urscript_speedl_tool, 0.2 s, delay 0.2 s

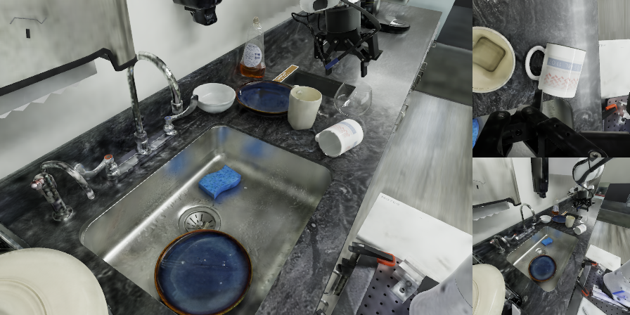R 293 337 727, 30 95 -11, 72 -30 -62, 86. Camera 554, 3 65 76, 100 -5 0

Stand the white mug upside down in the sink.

speedl(in_tool([0.020, 0.010, 0.105, 0.12, -0.40, 0.10]), a=5)
rq_move(1)
